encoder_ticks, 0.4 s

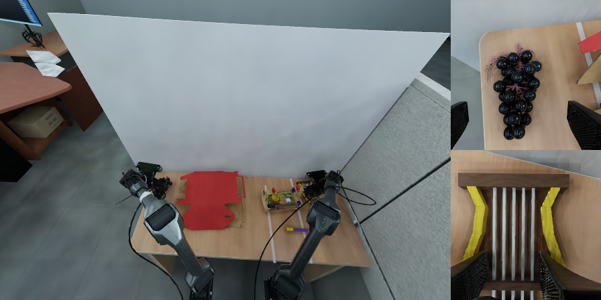R joints -32 138 -116 11 63 -49, 464 -393 16, 24 7 -97, 25 -97 -1, 48. L joints 46 116 -97 -26 61 63, 371 452 124, 47 -5 -88, -9 -100 1, 98. Camera -120 79 924, 69 3 -72, 8 -100 3
1680,3623,725,2169,2768,1487,48,2573,3366,946,1757,2744,2770,98

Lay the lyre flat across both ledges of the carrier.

1680,3622,734,2176,2756,1482,49,2573,3366,947,1756,2744,2770,98
